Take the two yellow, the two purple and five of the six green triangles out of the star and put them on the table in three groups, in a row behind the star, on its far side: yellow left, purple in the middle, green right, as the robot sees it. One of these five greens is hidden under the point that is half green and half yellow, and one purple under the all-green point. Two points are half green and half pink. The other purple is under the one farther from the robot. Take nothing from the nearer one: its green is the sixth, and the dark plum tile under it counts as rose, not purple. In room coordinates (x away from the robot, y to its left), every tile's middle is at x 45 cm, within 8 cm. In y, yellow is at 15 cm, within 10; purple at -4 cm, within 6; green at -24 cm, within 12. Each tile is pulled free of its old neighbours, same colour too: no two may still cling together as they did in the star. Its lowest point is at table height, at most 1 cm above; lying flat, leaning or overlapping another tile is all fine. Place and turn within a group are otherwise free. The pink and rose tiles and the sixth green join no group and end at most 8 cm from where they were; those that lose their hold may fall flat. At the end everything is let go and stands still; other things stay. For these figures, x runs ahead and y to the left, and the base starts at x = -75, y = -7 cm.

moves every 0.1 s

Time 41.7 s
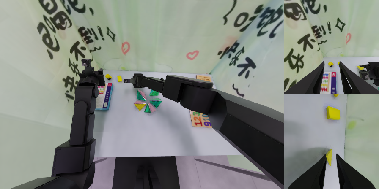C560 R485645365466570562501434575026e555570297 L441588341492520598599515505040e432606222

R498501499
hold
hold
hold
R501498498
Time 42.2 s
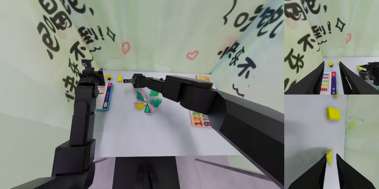C560 R485646365466570562501434575026e555570297 L441588341492520598599515505040e432606222

R502495495
R504487491
R509482490
R514469492
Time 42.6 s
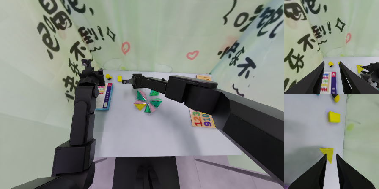C560 R486641361467571562499434575026e561569297 L441588341492520598599515505040e432606222

R510457493
R522467487495492495507
R541484482491486486507
R560494486489485476500
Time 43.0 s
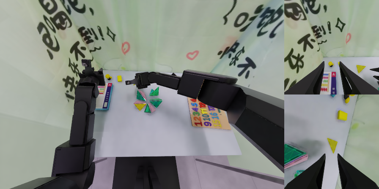C560 R493635353469580552484442580032e572565299 L441588341492520598599515505040e432606222

R562502482485484471500
R551498482485484472500
R549497484485486473500e499476511
R548510485485490475500e491487508
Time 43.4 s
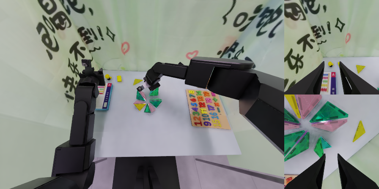C560 R516637343498597526446477581032e576553304 L441588341492520598599515505040e432606222

R547522486485493476500
R527518493492496485500
R507507504499500496500
R501500506
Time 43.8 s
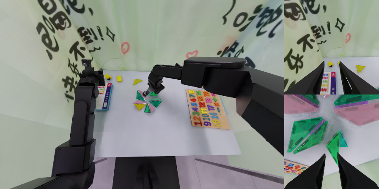C560 R528645338518598513439501579032e571553305 L441588341492520598599515505040e432606222

R501498505
R499497504
R498497503
R498497503
R499497503
R499497503
R499497503
R499497503
R499497503
R499497503
R499497503
R499497503
R500497503
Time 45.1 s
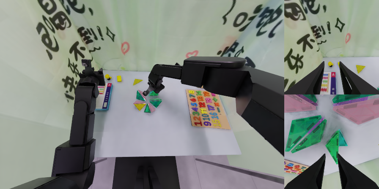C560 R528645339518598513439501579032e571553305 L441588341492520598599515505040e432606222

hold
hold
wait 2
R499501502499500501500
R498502504499499502500
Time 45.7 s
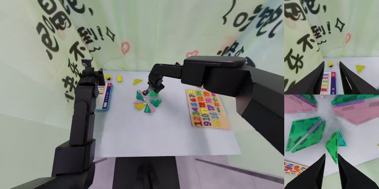C560 R527645339516598512439500579032e571552306 L441588341492520598599515505040e432606222

R500503506
R502505503
R503508500
R503509499
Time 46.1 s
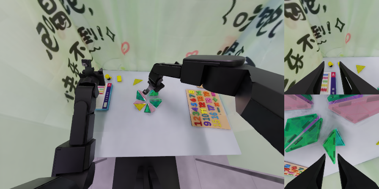C560 R527645341515598513439499579032e570552306 L441588341492520598599515505040e432606222

R502510499
R501510499
R502510498
R503510498
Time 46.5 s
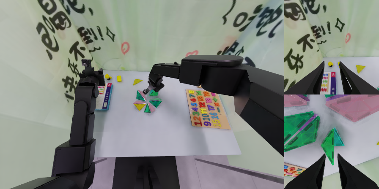C560 R528646342515598514438498579032e568552306 L441588341492520598599515505040e432606222

R503510498
R502511497
R501510496
R501509495
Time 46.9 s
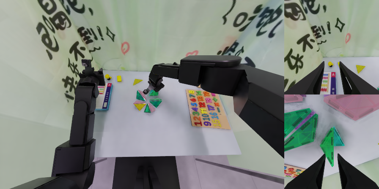C560 R528648343515598514439498579032e567552306 L441588341492520598599515505040e432606222

R500507496499500499486
R499507498499500499486
R498505497499500499486
R499503497499499499495
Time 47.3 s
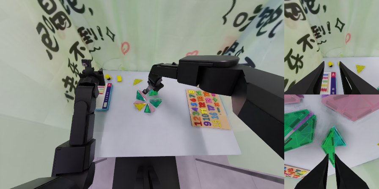C560 R527648344515598514439498579015e566552306 L441588341492520598599515505040e432606222

R499501495499499500494
R500499493499500500495
R500497492499500500493
R499497491499500501494
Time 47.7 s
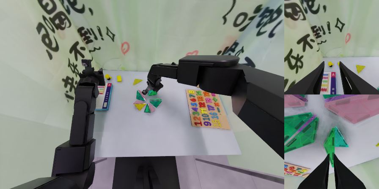C560 R526646342517598515437499578009e566552306 L441588341492520598599515505040e432606222

R503498491499501501490
R507499490499501501493
R508498489499501501495
R507499488
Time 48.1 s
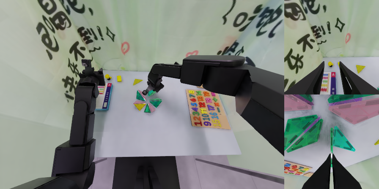C560 R527644340516597515438498578003e570552306 L441588341492520598599515505040e432606222

R505493490
R503487492
R503483497
R503482498
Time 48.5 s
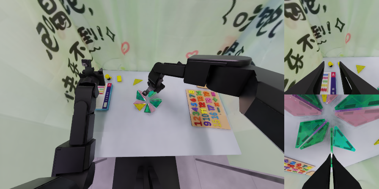C560 R527641337516598513438500578003e574551305 L441588341492520598599515505040e432606222

R504478501
R504477503
R504486502
R504495501
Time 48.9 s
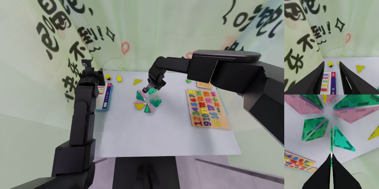C560 R527633337516598513438499578003e577548306 L441588341492520598599515505040e432606222

R504500499
R504501499
R504501499
R504501499
R503501499
R503501499
R503501499
R503501499
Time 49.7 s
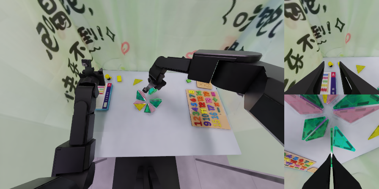C560 R527633337516598513438499578003e577548306 L441588341492520598599515505040e432606222

R503501499
hold
hold
hold
R504501510495508512498
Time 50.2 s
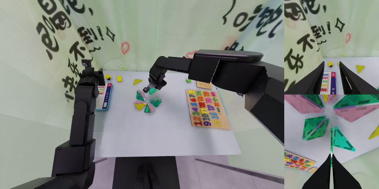C560 R528633337516598513438499579003e578548306 L441588341492520598599515505040e432606222

R509501520490517523498
R520502528490525525498
R521505523489527525498
R514506516488526525498
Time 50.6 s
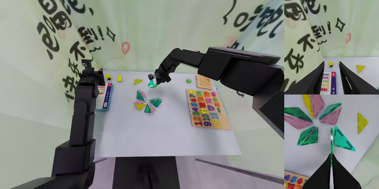C560 R528631345473596497466493594003e587548303 L441588341492520598599515505040e432606222

R510510509487526525498
R510512508487526524498
R512510510487526523498
R513510512486527522498
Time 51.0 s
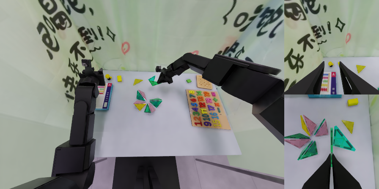C560 R529631348437578496501506600003e592554299 L441588341492520598599515505040e432606222

R512510511486527522497
R513512510486527521497
R510512508485527522497
R509512508484528521497e499532481
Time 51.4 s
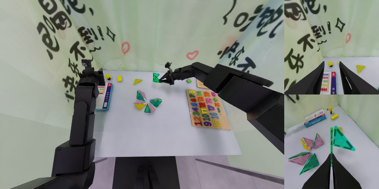C560 R533632353416554511531530590003e593563293 L441588341492520598599515505040e432606222

R507513508484528520497e500535476
R500510506484528521497
R496510505483527520497
R494507502484525520497
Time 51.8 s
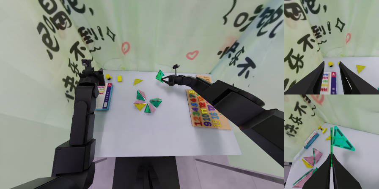C560 R537634358414534538551561560003e595576282 L441588340492520598599515505040e432606222

R494505502485525520497
R495502503485525520498
R494501503484524519497
R493500504483525518498
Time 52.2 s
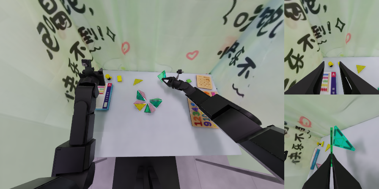C560 R539637361425526561550583526003e596585270 L441588340492520598599515505040e432606222

R493498505482526519497
R488495505483525519498
R485495506483524518497
R486504509483523518497
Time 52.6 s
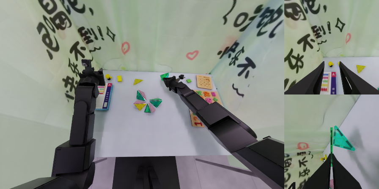C560 R542639364449532579531593482003e594593261 L441588340492520598599515505040e432606222

R491514511482524518498e464518495
R492518506488514511497e471513499
R490516500496504505497
R495520497
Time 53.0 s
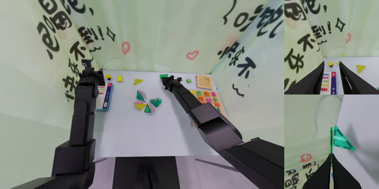C560 R541642368460536584510593465003e585597260 L441588340492520598599515505040e432606222

R495521499
R491519501
R486517503
R487521502497499499497
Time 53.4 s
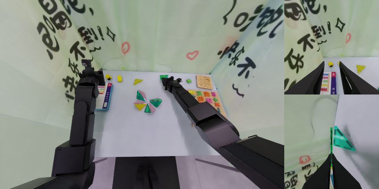C560 R541644371461535585509594466003e583596263 L441588340492520598599515505040e432606222

R489523501496499499497
R490523500496499499497
R490523499496499499497
R490523496495499499497
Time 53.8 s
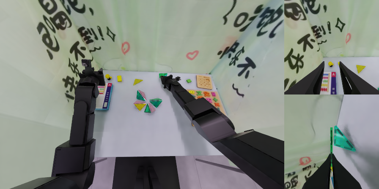C560 R540645375460533586509594468003e580594268 L441588340492520598599515505040e432606222

R490522494495500498497
R492522491495499498497
R491522489495499499497
R492512489495499499498
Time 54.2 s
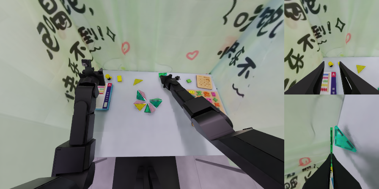C560 R540645376461533586509594467003e579594269 L441588340492520598599515505040e432606222

R492502488494499498498
R493492488496499499498
R497483491
R499471498
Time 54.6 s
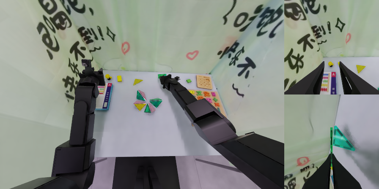C560 R538642372461540583510592461003e582595265 L441588340492520598599515505040e432606222

R497461501
R494473501503498500497
R496489499e498504495
R499505497e495505496
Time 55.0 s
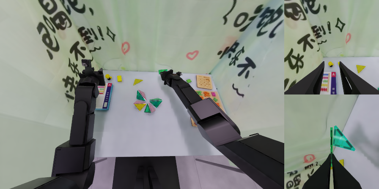C560 R538632374460537584511593464003e584595264 L441588340492520598599515505040e432606222

R498506497
R493505496
R493505497
R493505497
R493505497
R493505497
R493505497
R493505497
R493504497
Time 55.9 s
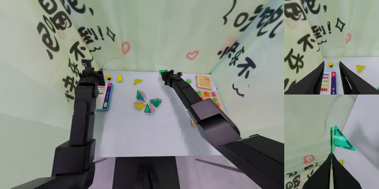C560 R538633373461537584511593464003e584596263 L441588340492520598599515505040e432606222

R495503498
R498502499
R499502499
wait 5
R504514489
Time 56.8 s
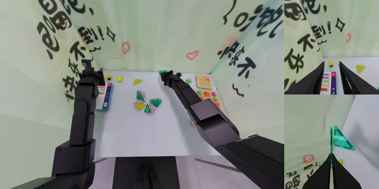C560 R538634373460537584511593464003e584596262 L441588340492520598599515505040e432606222

R509527478
R510534480
R510532490497501499497
R506520503
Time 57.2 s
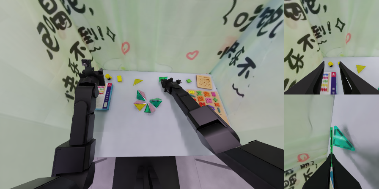C560 R539645366460538584510592463003e583598258 L441588340492520598599515505040e432606222

R501512509
R499515509
R499520506
R499522506497501499497
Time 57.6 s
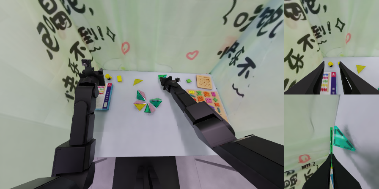C560 R538645371460534585509594467003e580596264 L441588340492520598599515505040e432606222

R499523505496501499498
R499525503495500498498
R501526501495500498498
R503525499495501498498
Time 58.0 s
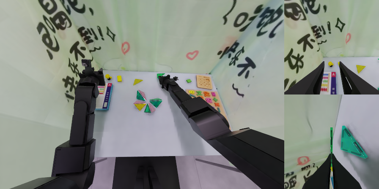C560 R536648375460535585509594466003e576594270 L441588340492520598599515505040e432606222

R504522498495501498498
R500505503
R499503501
R500491500
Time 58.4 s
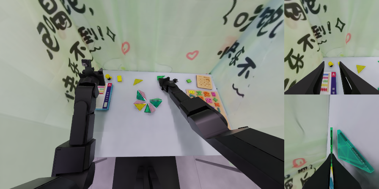C560 R537652374461537584510593464003e575594271 L441588340492520598599515505040e432606222

R500477501
R502467502
R509467502503500499497
R510463504503500499497e512504488
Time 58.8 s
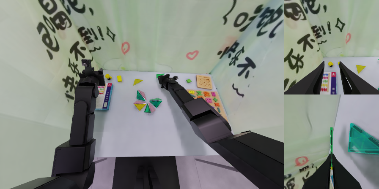C560 R534643373460540582511591461003e578596266 L441588340492520598599515505040e432606222

R506458504e510504489
R505469504503501501497
R506482504504500500497
R510497502
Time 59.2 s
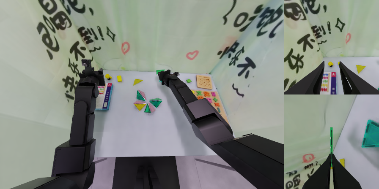C560 R533633374459537583510593464003e579597264 L441588340492520598599515505040e432606222

R511502501
R511502501
R511502501
R511502501
R511502501
R511502501
R511502501
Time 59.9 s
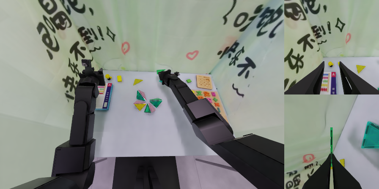C560 R534633374459537583511593464003e579597264 L441588340492520598599515505040e432606222

R508502501
R503502500
R501501500
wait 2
R524503501495498496497
